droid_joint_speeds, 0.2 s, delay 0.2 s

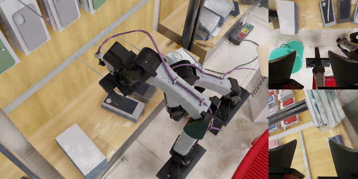R joints 45 150 50 -57 70 -92, 244 -189 93, 44 -89 -14, 24 26 -93, 87. L joints 10 85 109 -88 4 10, 271 235 439, 46 1 -89, 0 -100 -1, 87. Camera -104 596 1274, 36 -40 -84, -75 -67 0

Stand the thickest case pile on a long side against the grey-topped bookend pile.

[0.07, 0.32, 0.03, -0.02, 0.15, -0.17, 0.00, 0.00, 0.00, 0.00, 0.00, 0.00, 0.00, 0.00]
